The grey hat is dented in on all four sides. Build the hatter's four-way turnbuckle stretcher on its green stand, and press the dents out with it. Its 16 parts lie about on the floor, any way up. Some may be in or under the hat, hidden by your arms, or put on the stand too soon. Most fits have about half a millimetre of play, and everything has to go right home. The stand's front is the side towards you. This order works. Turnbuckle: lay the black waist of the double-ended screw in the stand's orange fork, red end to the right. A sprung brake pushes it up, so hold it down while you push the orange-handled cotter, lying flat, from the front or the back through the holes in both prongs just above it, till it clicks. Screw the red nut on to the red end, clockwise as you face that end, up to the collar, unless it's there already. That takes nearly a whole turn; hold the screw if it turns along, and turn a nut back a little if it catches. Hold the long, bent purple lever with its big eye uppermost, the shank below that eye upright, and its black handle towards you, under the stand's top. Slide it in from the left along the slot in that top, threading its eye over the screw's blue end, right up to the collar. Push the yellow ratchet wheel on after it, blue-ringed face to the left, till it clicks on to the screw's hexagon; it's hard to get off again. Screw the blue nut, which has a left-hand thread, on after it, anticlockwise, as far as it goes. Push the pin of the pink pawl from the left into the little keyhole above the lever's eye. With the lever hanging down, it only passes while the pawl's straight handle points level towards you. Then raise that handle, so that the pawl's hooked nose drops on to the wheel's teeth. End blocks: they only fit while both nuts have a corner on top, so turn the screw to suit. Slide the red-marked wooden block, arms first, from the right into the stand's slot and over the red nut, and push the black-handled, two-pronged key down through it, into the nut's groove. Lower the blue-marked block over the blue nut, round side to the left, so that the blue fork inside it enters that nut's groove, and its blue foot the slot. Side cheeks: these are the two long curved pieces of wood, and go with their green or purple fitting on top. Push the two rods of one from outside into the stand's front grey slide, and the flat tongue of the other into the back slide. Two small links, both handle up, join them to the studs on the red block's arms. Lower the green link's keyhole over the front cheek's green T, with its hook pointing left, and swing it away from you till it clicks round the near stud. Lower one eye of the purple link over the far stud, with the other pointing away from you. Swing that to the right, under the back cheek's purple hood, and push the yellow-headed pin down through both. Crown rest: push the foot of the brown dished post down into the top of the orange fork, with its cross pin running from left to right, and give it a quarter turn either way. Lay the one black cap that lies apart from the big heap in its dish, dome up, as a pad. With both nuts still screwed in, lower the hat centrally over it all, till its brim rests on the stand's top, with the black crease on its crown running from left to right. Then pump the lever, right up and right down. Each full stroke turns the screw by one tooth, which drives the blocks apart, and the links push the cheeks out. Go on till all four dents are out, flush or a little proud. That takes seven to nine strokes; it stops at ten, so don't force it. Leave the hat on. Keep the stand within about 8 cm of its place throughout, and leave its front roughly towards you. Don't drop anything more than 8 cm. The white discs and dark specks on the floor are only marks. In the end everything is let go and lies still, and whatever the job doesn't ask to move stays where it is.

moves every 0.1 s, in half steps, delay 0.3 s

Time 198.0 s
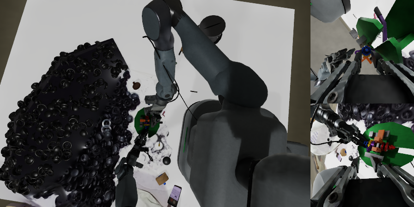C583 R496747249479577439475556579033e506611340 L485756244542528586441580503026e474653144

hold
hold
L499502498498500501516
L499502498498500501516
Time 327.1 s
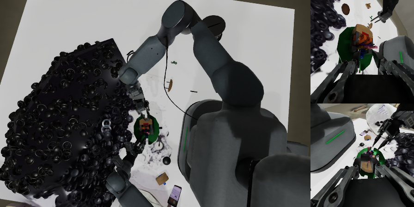C583 R487731255528556422406500466026e527634351 L481746230540562567581442505035e516678121

R490494473471526495490e535546499 L495504496494502490500
R488498474470526498490e537554495 L494502499495502489500
R495502484482516497490 L495504496496500493500
R498510494494506499490 L497506495
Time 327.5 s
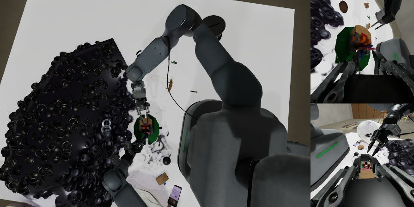C583 R485729250517540410402500482026e531639352 L481745231545560566576436506035e508674121

R493508493 L498504497498500497500
R496512493 Le474478500
R497512495497502499490e514528491 L498502501498500497500e471476499
R498512497e519532493 L498504494
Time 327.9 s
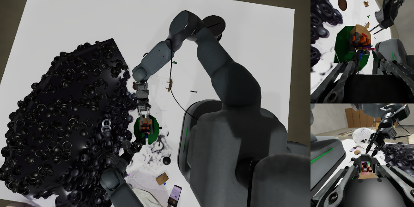C583 R484730247506528404400500493026e535646351 L480745231549559565573432506035e502671122

R500512496 L498504497498502497500
R497510495496502500490 L498502497
R498504494 L497504499e479482501
R500502496 L499504498e483482499
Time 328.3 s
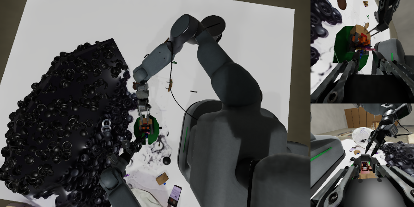C583 R484733247506527404400500494026e537650350 L480745231551558564572430506035e499667122

R500496496e509508499 L497506495
R500496496e509508499 L498504497
R500496496
R500496496
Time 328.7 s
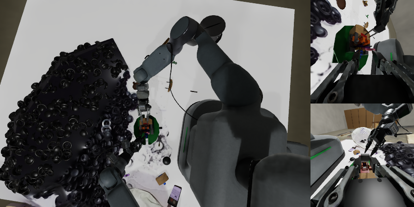C583 R483734247505526404400500495026e537652349 L480745231551557564571430506035e496665122

R500498496
R500498496
R501498497
R501498497
R501498497
R501498497
R501498497
R501498497
R502502496504498507490
R503508498507498515490
R500502500504500510490
R500504500
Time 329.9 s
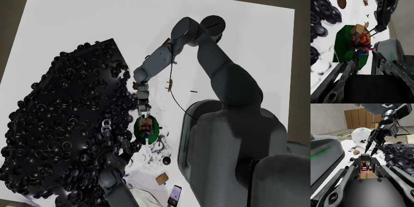C583 R484734247505526404400499494026e538653349 L480745231551558564571430506035e496665122

R499510498e513520494
R497508499e513520494
R498504501
R497502502
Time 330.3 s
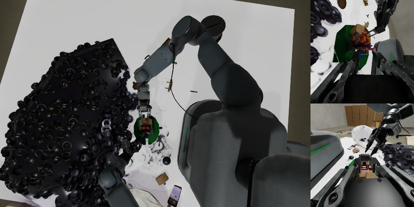C583 R484735246504529404400494493026e539652349 L480745231551558564571430506035e496665122

hold
hold
hold
hold
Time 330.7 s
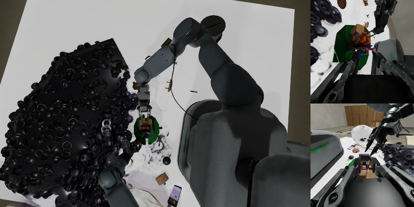C583 R484736246504529404400494494026e541654349 L480745231551558564571430506035e496665122

R497502502501500502490
R498506501
R498506501
R498508501e512518493
R498510501e515522493
R497506499
hold
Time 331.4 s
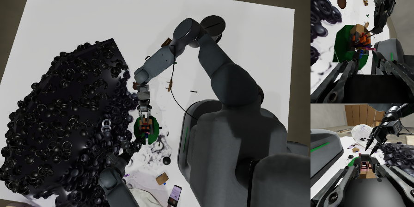C583 R484737247504529404400493493026e541655348 L480745231551558564571430506035e496665122

hold
hold
R500508500
R501514502
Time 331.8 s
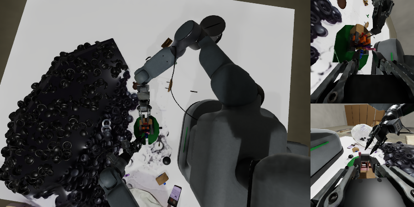C583 R484738247504529404400493494026e542657347 L480745231551558564571430506035e496665122

R501516502
R501518502
R500518500e509524487
R501520502e513526487
R498518501
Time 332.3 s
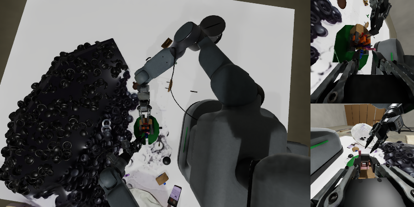C583 R484740247504529404400493494026e542659346 L480745231551558564571430506035e496665122

R498518501
R501510502
R501510502
R500512500e511520488
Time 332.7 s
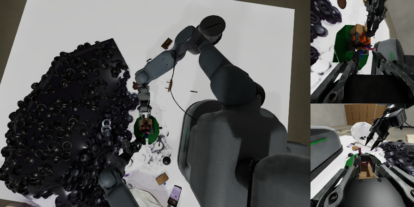C583 R484744247504529404400493494026e543663344 L480745231551558564571430506035e496665122

R500512500e516524488
R498510501
R498512501
R501512502
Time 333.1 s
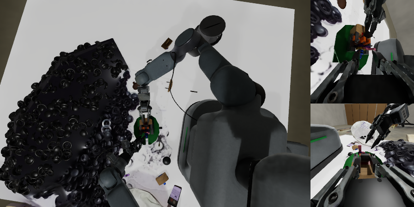C583 R484746247504529405400493493026e544665343 L480745231551558564571430506035e496665122

R501506502
R500504500e507508496
R500504500e507508496
R500504500
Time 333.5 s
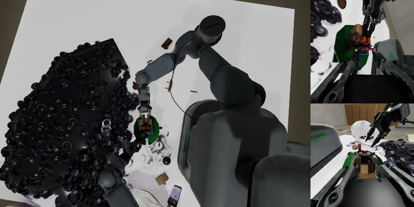C583 R484748247504529404400493494026e545667341 L480745231551558564571430506035e496665122

R501504502
R501504502
R500504500
R500504500
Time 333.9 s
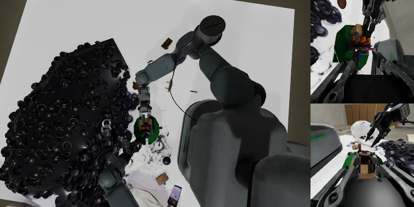C583 R484748247504529404400493494026e545668341 L480745231551558564571430506035e496665122

R501504502
R501504502
R500504500
R500504500
R501504502
R501504502502500499514
R500504500502500499508
R500504500502500499506
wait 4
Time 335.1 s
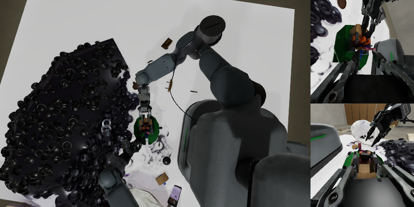C583 R484748247504530405400494494033e545668341 L480745231551558564571430506035e496665121

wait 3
L508512479492498503500
L517522456483498506500
L527524445480500506540
L532522449481502507540
L531524445479500508540
L533524444479500508536
L533524444479502508524
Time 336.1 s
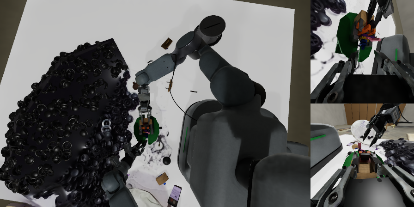C583 R484749247504530405400494494033e545668341 L482750222547567557574434516056e497659116

L532522446480502506512
L531522445480502506500
L530524443479500508500
L531524445479500508500
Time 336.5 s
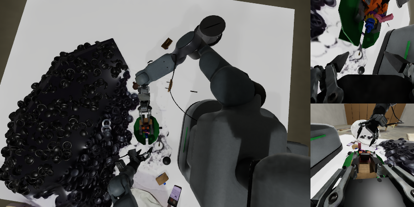C583 R484749247504530405400494494033e545668341 L487756210542578547577443527099e495648110

L534524445480502506500
L531524445480502506500
L530524443481500507500
L531524445481500507500
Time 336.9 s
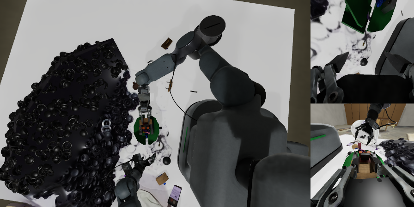C583 R484749247504530405400494494033e545668341 L492762197536587534580452536100e493639108

L532524446480500506500e484476505
L532522446478500507500e484480508
L531522447479500508500
L533524448480500506500
